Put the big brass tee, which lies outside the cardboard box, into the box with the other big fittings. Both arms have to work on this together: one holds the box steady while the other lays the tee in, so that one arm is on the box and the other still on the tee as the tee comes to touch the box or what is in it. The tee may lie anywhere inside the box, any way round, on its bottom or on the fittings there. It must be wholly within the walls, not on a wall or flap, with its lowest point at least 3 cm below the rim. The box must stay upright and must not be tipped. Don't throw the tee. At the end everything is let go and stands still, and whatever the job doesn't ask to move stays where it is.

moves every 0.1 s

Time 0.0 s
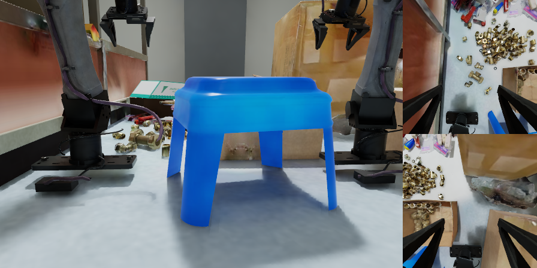C512 R601480468496590543600501507089 L449479459498588547600499505090

R496504500498500500494 L503507498499496499486
R492509499497500500494 L507514497498492499486
R485518498493500499490 L513529493496483498492
R480525497490501499493 L516537491495475497500
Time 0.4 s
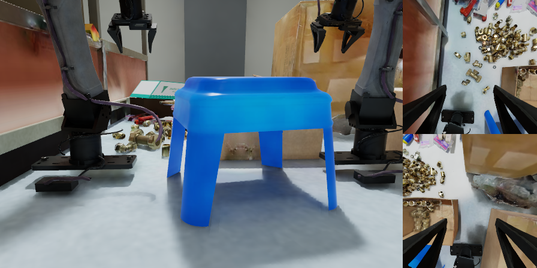C512 R597483467496592539600500509079 L453486458497590543599498511076

R474531497487502499490 L518549488494465496500
R471538497485503499493 L519555488493457495500
R468544496483504498490 L519563489493452495500
R467546496482505497493 L518567491493449495500
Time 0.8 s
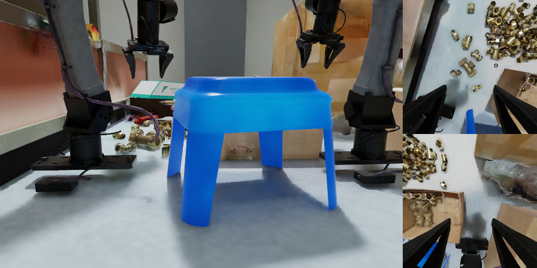C512 R586495466497598522599501512067 L461505453488595529590498544076

R471546497483505497490 L514568492493448495500
R475546498484505497493 L512568494494448495500
R484542499487506498490 L508562496495454495500
R489538500489505498493 L507556496496461495500
